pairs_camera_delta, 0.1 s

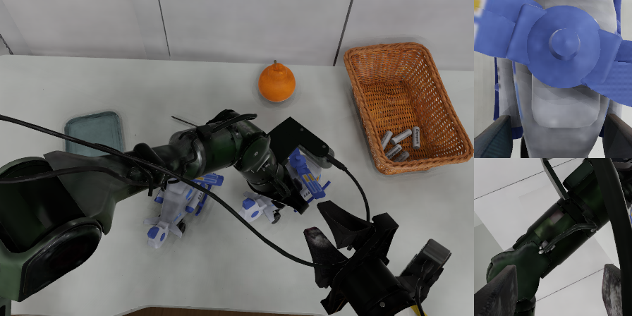R 105 80 515, -43 -64 63, -21 75 62, 45. L 72 52 729, 30 35 89, 66 60 -46, 55. Camera 761, 0 -48 -88

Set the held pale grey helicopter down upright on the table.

R: grip=+1 | L: position x=+11 y=-4 z=+11 rotation rx=+7.1 ry=-0.1 rz=+4.3 grip=-41
